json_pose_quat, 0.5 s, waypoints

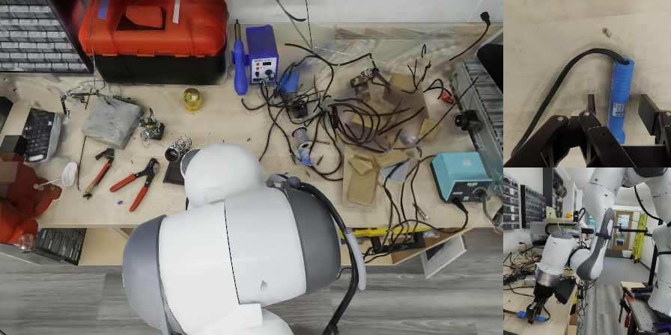R 562 131 17, 30 -2 -95, 10 100 1, 46. Camera 151 28 936, 45 0 -89, 0 -100 0
{"arm": {"position": [0.562, 0.131, 0.017], "rotation": [0.151, 0.050, 0.987, -0.001], "gripper": 0.046}}

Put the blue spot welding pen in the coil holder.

{"arm": {"position": [0.570, 0.130, 0.015], "rotation": [0.156, 0.051, 0.986, -0.006]}}
